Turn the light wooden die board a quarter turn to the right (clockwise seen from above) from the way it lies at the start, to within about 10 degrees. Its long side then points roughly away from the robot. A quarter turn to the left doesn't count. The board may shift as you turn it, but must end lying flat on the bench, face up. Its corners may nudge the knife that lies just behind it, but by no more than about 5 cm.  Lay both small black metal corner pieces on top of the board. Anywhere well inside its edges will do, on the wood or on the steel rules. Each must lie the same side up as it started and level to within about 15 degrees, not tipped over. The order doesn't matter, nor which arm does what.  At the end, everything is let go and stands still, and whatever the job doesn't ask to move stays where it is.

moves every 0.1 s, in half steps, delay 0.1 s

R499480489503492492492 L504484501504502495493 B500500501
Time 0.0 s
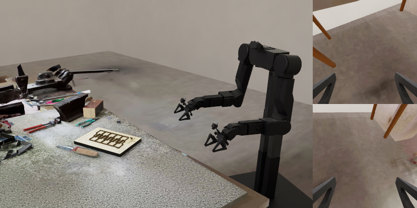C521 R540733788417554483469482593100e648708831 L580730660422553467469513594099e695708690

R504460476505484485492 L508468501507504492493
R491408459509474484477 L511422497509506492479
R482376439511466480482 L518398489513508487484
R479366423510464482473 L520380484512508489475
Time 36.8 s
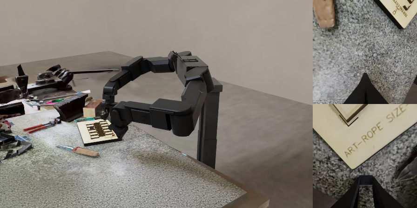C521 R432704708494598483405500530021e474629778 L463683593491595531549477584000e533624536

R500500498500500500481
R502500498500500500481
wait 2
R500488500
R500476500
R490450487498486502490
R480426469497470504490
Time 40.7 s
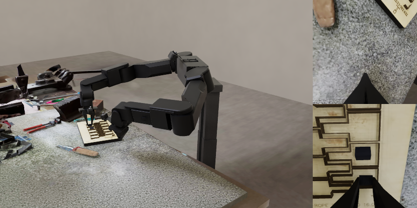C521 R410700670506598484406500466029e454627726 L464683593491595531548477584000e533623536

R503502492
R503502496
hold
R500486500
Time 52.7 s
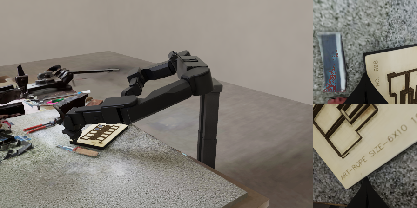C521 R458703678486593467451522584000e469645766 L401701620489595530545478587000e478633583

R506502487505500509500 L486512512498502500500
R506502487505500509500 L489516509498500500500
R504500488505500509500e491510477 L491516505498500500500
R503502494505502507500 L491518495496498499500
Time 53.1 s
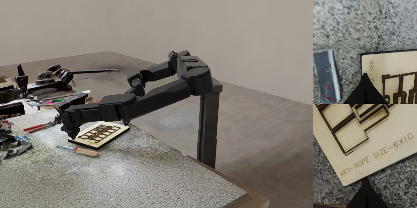C521 R460702673481593468449518584000e466647759 L398700630489594532552478582000e475633590

R504506501 L489520464496492497500
R506510503506502503500 L489520448497488494500
R503512510506502501500 L489518446497486494500
R503512510 L491518450497486496500
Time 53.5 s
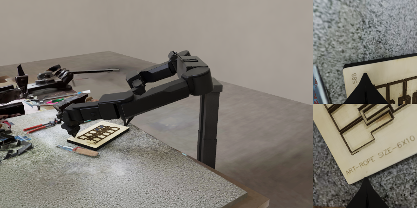C521 R461701670478592468449517584000e465648756 L396700633491594533554477581000e473633595

R501506522506502501500 L492514442497486496500
R504500529506504501500 L488508436496486497500
R494476531508502497500 L493486434496486497500
R479454534511502495500 L500466437496488497500
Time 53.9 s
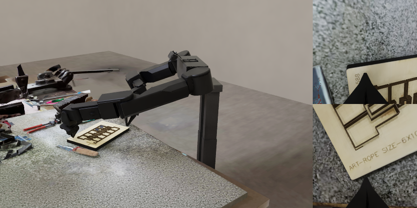C521 R466700671483594469447518583000e464645756 L395699631491594532553477582000e473631594

R426432542514504500500 L525446435498490500500
R392428550516504498500 L550442426498492500500
R353446561518512500518 L577454424
R340464563518516500518 L584468431
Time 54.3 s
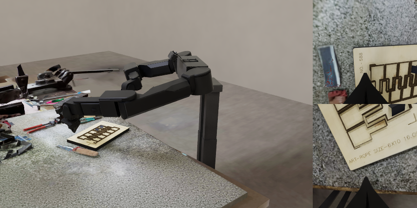C521 R454687675489596476441513580004e462632758 L403687623490595531550478584000e479627580

R344482566517518496532 L591480440
R344488568517516496519 L593486440
R345498572519516496528 L596494434
R345504570519518496519 L596500432
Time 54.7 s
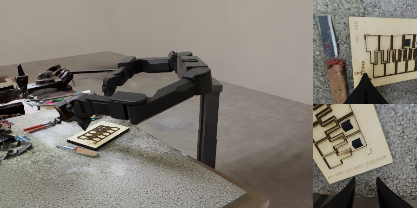C521 R429684682493599485442509581043e461623757 L420682616490595531552479583000e492625561

R351508561517514494530 L596506432501494496500
R353512559517512494522 L600512435501494496500e588488429
R371514559517516496521 L585516441501494496500e576488444
R393512558517518496511e483474433 L570518443497494496500
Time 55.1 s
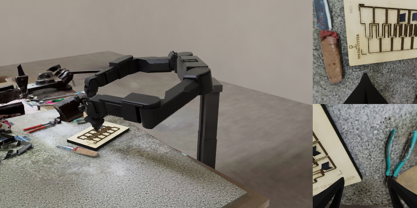C521 R406687686499600493441505581077e458620747 L437681608490594532552477582000e505623550

R425508550512514498505e489472450 L541512453498492498500
R439500548514512504500 L532514460497492495500
R462494543508512503500 L517516462497492495500
R476496539506510503500 L511516465497492495500
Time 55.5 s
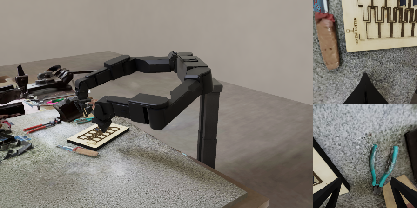C521 R398690687501600497443503582082e455619738 L442680606489594532552478582000e511622545

R483494534504508503500 L507518465497490495500
R485494534504508503500 L505518464499490496500
R485494534506508503500 L507516465499492496500
R485494534506508503500 L505516462497490495500
R486492526504506503500 L502514470499490496500
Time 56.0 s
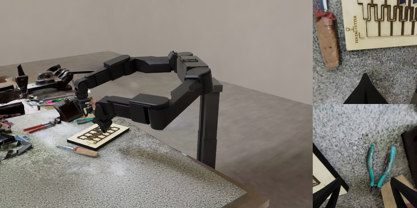C521 R397690688501600498443502582082e455618738 L443681604489594532551478583000e512622545

R489492521 L502512484
R494498517 L499510490
R496502512 L499506490
R499502504 L499502492
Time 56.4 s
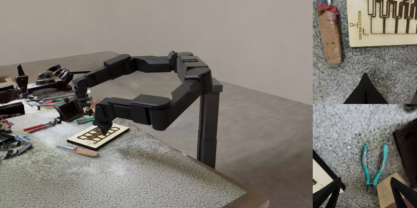C521 R396689691500600499445501584082e455618738 L443682602490594531549478584000e513622544

hold
hold
hold
hold
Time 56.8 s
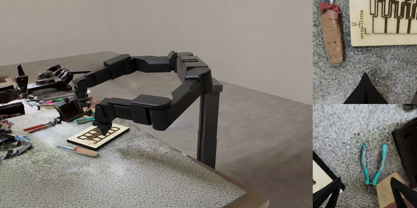C521 R396689691500600499445501584082e455618738 L443682602490594531549477584000e513622544

R483518506
R464536513
R468560512500506498500
R490582499501506496500
R507582493
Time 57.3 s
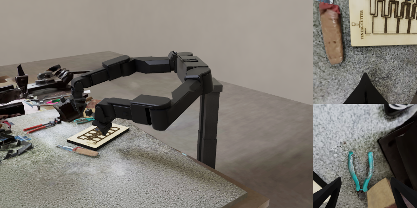C521 R389694695498600499447500585082e455621734 L443682602490594531549477584000e513622544

R510564489
R505540491
R508532489
R512528489e498508484
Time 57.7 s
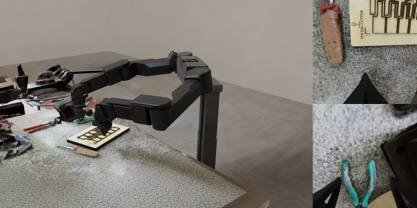C521 R388701695498600499448500586082e454625731 L443682602490594531549477584000e513622544

R514526486e498506484
R510516487
R506510483
R506508483
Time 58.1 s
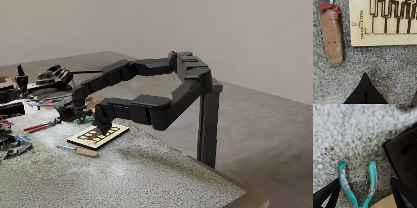C521 R389703696499600500448500585082e454625730 L443682602490594531549477584000e513622544

R506508485
R506506487
R503506492
R503506496
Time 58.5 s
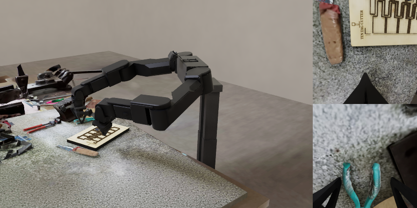C521 R389703694499600499447500585082e454625729 L443682602490594531549477584000e513622544

R502506498
R504506499
R502506500
R504506501
R502504500
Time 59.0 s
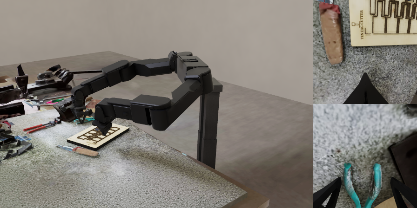C521 R390704694499600499447500585082e454626729 L443682602490594531549477584000e513622544

hold
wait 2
R505504497500500500493
R507506493500502500493
R507504495500500498478
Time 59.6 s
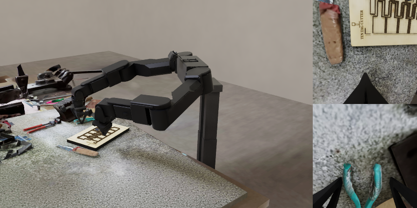C521 R390704693499600500448500586075e454626729 L443682602490594531549477584000e513622544

R505504497500498498482
R500502500500500500491
hold
hold
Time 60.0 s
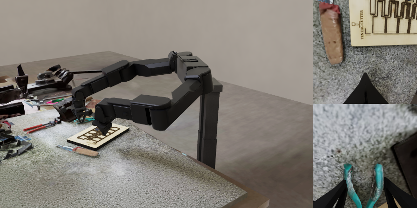C521 R390704693500600500448500585058e454626729 L443682602490594531549477584000e513622544

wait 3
R503502494500494500500
R506500489500490500500
R509500479500482500500
R512498469500472500500
R517496462502466500500
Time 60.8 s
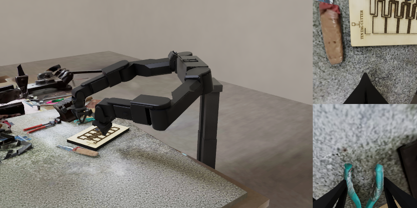C521 R392704691500600499439501579057e454626729 L443682602490594531549477584000e513622544

R518494458502464502500
R520492458500464502500
R522492455500464500500
R520492458500472502500
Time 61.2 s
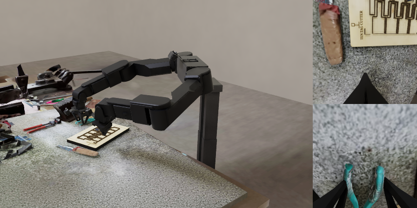C521 R395705687501600500424501565057e454625727 L443682602490594531549477584000e513622544

R515492466500478502500
R511492477500484500500
R504492486500494502500
R501492492500496502520
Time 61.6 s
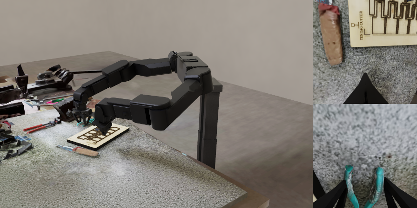C521 R397705683501600499417501556057e454625726 L443682602490594531549477584000e512622544

R501492494500496502520e499488492
R494492499502500502512e499488494
R494496503
R492494501
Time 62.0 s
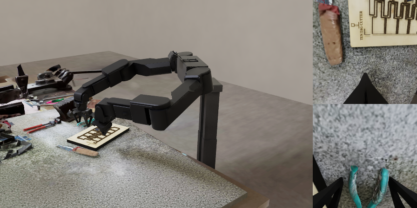C521 R398705681501600500416501554076e454624725 L443682602490594531549477584000e512622544

R494494501
R496496501
R498478500500500502505
R498462500500500500505
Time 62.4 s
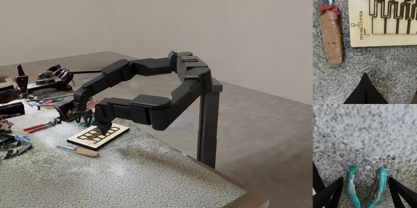C521 R398705682501600500417500555077e454623726 L443682602490594531549477584000e513622544

R500432500494498503500
R495408505489500509500
R506400515485500510500
R516406518484500512500
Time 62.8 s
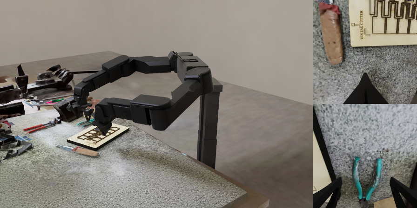C521 R398691682497600496417500556080e455616733 L443682602490594531549477584000e513622544

R528432516487496508500
R531452512489496505500
R520474505492498501500
R510484499
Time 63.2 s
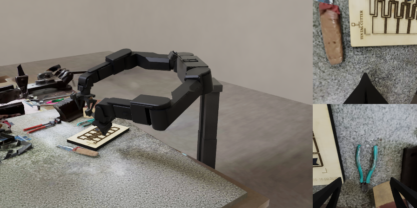C521 R402683685493599490417500556080e457610743 L443682602490594531549477584000e513622544

R500488500
R500488500
R500488502
R500488500
R497490504
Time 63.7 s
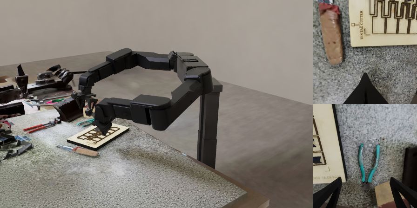C521 R403682685493599488417501555080e457610745 L443682602490594531549477584000e513622544

R497494504
hold
hold
hold
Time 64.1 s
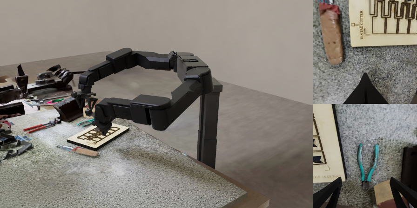C521 R402681685493599488417501555080e457610745 L443682602490594531549477584000e513622544

hold
hold
hold
hold
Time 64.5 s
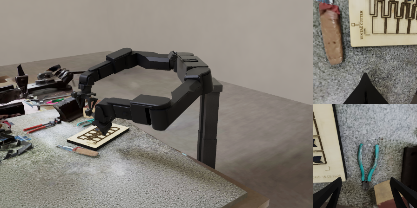C521 R402681685493599488417501555080e457610745 L443682602490594531549477584000e513622544

hold
hold
hold
hold
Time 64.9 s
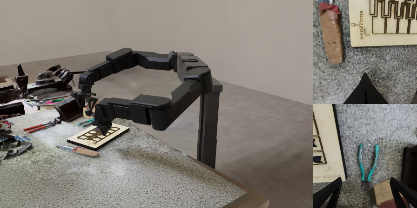C521 R402681685493599488417501555080e457609745 L443682602490594531549477584000e513622544

hold
hold
hold
hold
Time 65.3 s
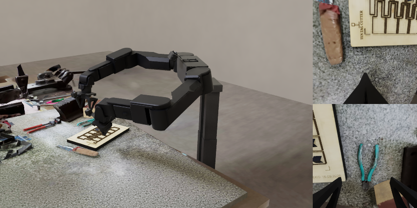C521 R402681685493599488417501555080e457609745 L443682602490594531549477584000e513622544

done
